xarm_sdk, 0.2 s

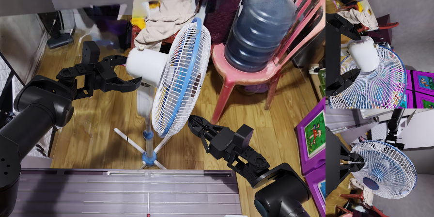R 574 -113 220, 70 71 -9, 71 -71 0, 0. L 736 62 277, 52 -81 -28, -84 -54 -1, 94. Camera 163 -8 902, 56 -2 -83, 0 -100 2
right.set_servo_cartesian([573.7, -112.8, 219.7, -177.3, -85.0, 42.4])
right.set_gripper_position(0)
left.set_servo_cartesian([736.2, 61.9, 277.5, -178.9, -73.7, -58.6])
left.set_gripper_position(850)

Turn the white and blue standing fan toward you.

right.set_servo_cartesian([569.1, -111.1, 225.7, -165.4, -85.4, 31.5])
left.set_servo_cartesian([731.7, 61.0, 278.5, -179.9, -73.9, -58.7])
